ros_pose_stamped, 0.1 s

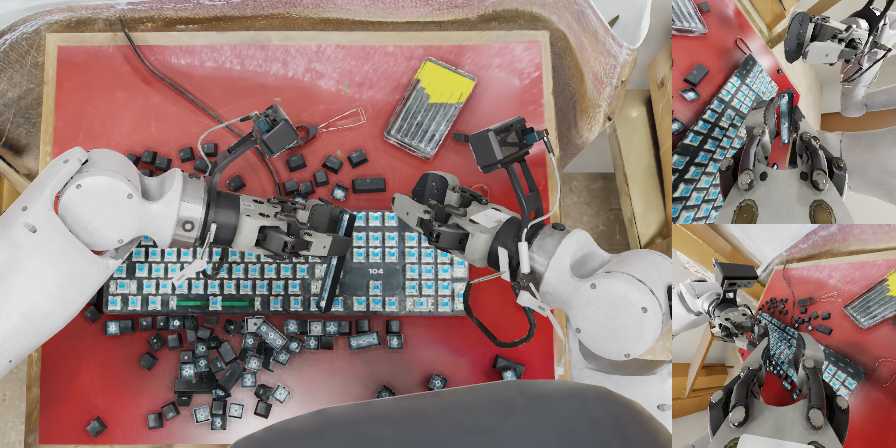R 403 -82 161, 58 71 -40, 37 -67 -64, 33. L 373 -2 135, -19 -92 -34, -57 -18 80, 17. Camera 190 18 1005, 22 -2 -97, -11 -99 0
right_pose: {position: {x: 0.4027, y: -0.0824, z: 0.1607}, orientation: {x: -0.836, y: -0.046, z: -0.369, w: 0.404}}
right_gripper: {position: 0.0325}
left_pose: {position: {x: 0.3726, y: -0.0025, z: 0.1350}, orientation: {x: 0.761, y: -0.304, z: 0.098, w: 0.565}}
left_gripper: {position: 0.0167}

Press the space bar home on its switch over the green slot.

right_pose: {position: {x: 0.3945, y: -0.0569, z: 0.1526}, orientation: {x: -0.790, y: -0.031, z: -0.329, w: 0.517}}
right_gripper: {position: 0.0323}
left_pose: {position: {x: 0.3968, y: 0.0168, z: 0.1453}, orientation: {x: 0.702, y: -0.229, z: 0.108, w: 0.666}}
left_gripper: {position: 0.0024}
